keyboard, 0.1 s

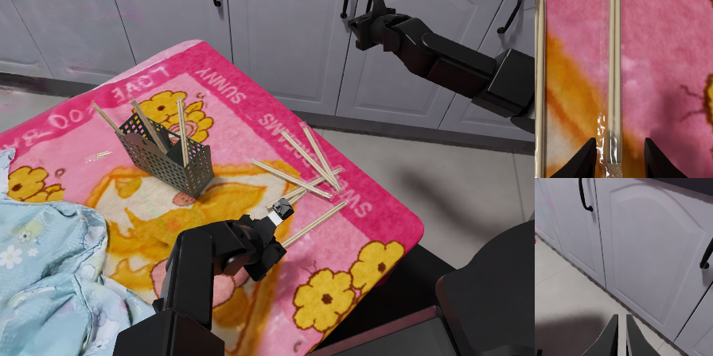R 205 586 862, -50 36 79, 84 0 54, 5. L 16 703 331, 51 77 37, 59 -1 -81, 31. Camera 739, 0 82 57, 100 0 0

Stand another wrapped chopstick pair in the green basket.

-
